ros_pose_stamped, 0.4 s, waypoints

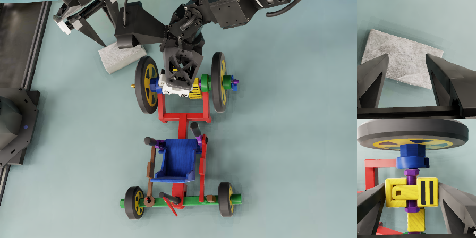R 75 11 108, -7 49 -87, 100 3 -7, 50. L 195 179 92, -36 -26 -90, -73 67 11, 38. Camera -244 -205 707, 34 29 -89, 10 -96 -27
right_pose: {position: {x: 0.0754, y: 0.0115, z: 0.1078}, orientation: {x: -0.681, y: -0.686, z: -0.153, w: 0.205}}
right_gripper: {position: 0.0504}
left_pose: {position: {x: 0.1955, y: 0.1795, z: 0.0919}, orientation: {x: 0.403, y: -0.886, z: 0.042, w: 0.224}}
left_gripper: {position: 0.0376}

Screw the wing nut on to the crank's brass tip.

right_pose: {position: {x: 0.0754, y: 0.0114, z: 0.1080}, orientation: {x: -0.681, y: -0.686, z: -0.153, w: 0.205}}
right_gripper: {position: 0.0388}
left_pose: {position: {x: 0.2392, y: 0.2000, z: 0.0846}, orientation: {x: 0.193, y: -0.972, z: 0.054, w: 0.125}}
left_gripper: {position: 0.0380}
